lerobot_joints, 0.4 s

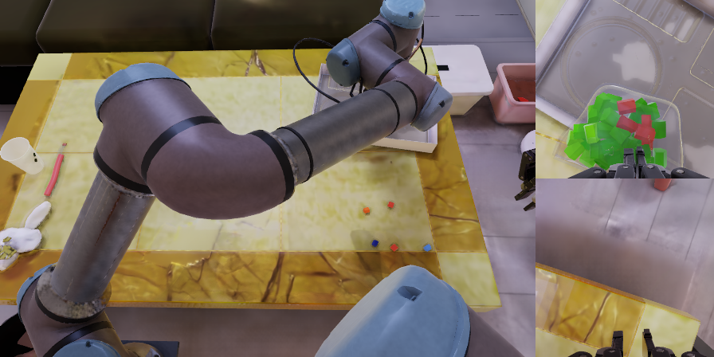R joints 42 -111 127 -106 -90 -156, 316 -457 203, 0 0 -100, -95 -31 0, 19. L joints 39 -45 62 -110 -90 -250, 601 -225 109, 3 -4 -100, 34 -94 5, 4. Camera 1 -1 857, 49 5 -87, 2 -100 -4
{"right_j1.pos": 42.1, "right_j2.pos": -111.3, "right_j3.pos": 126.6, "right_j4.pos": -105.7, "right_j5.pos": -90.4, "right_j6.pos": -155.7, "right_grip.pos": 22, "left_j1.pos": 39.2, "left_j2.pos": -45.4, "left_j3.pos": 61.7, "left_j4.pos": -109.7, "left_j5.pos": -89.8, "left_j6.pos": -250.0, "left_grip.pos": 4}

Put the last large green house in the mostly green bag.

{"right_j1.pos": 42.2, "right_j2.pos": -111.2, "right_j3.pos": 126.7, "right_j4.pos": -105.8, "right_j5.pos": -90.4, "right_j6.pos": -155.7, "right_grip.pos": 22, "left_j1.pos": 38.4, "left_j2.pos": -30.2, "left_j3.pos": 37.5, "left_j4.pos": -99.1, "left_j5.pos": -89.0, "left_j6.pos": -250.7, "left_grip.pos": 0}
